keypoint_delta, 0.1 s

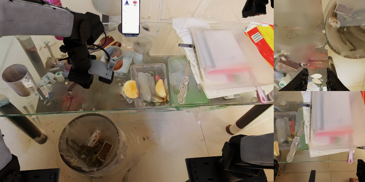R 301 250 382, -1 88 48, 100 -1 5, 94. L -145 544 379, -1 100 -1, -9 -1 -100, 25. Camera 558, 4 84 54, 100 -5 0

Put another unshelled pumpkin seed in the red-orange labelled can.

R500500500 L500499500502500525498499476
